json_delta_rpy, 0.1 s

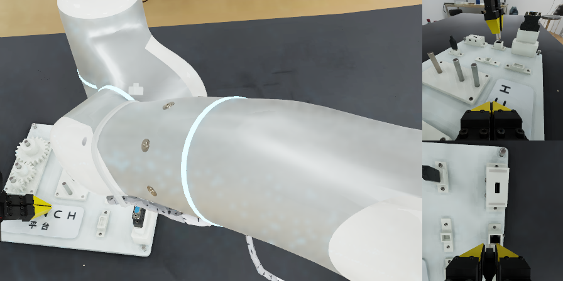R 521 92 70, -17 -2 -99, -18 -98 5, 12. L 493 281 27, 16 -73 -66, -98 -21 0, 0. Camera 158 -1 762, 53 -5 -85, -8 -100 0

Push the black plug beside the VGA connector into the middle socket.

{"right": {"position": {"x": 0.0, "y": -1.4, "z": -1.0}, "rotation": {"roll": 0.0, "pitch": 0.2, "yaw": 0.0}, "grip": 0.00}}
